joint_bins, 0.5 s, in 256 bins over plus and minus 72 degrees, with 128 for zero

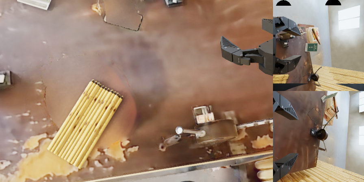R joints 5 -14 -20 -139 11 74 47, 477 -339 165, 77 22 -59, 26 -97 -2, 108. L joints 30 16 50 -157 36 59 -29, 380 324 276, 90 -25 -36, -28 -96 -2, 71. Camera 146 -34 857, 30 -4 -95, -17 -99 -1

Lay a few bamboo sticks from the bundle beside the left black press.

128 128 128 128 128 128 128 255 112 146 116 125 146 163 152 118
